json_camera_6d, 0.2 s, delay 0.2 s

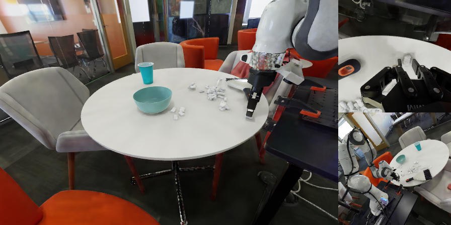R 309 -5 570, 5 84 53, -55 47 -69, 30. Camera 347, -6 -84 -54
{"arm": {"position": [0.309, -0.005, 0.570], "rotation": [0.833, 0.261, -0.488, -0.552, 0.468, -0.690], "gripper": 0.030}}

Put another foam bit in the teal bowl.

{"arm": {"position": [0.309, 0.007, 0.576], "rotation": [0.826, 0.266, -0.497, -0.561, 0.469, -0.682], "gripper": 0.030}}
